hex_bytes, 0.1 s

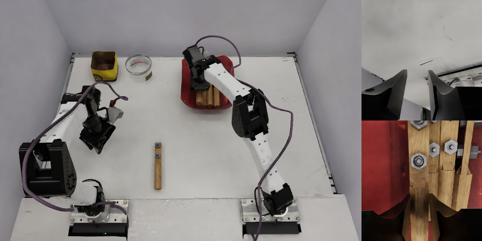R 84 917 671, 7 88 48, 100 -6 -3, 27. L -315 875 374, -1 100 -1, 86 0 -50, 35. Camera 978, 0 87 49, 100 0 0

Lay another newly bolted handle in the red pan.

7E47FE8297FE7F47FFFFF8008008008008008009DC
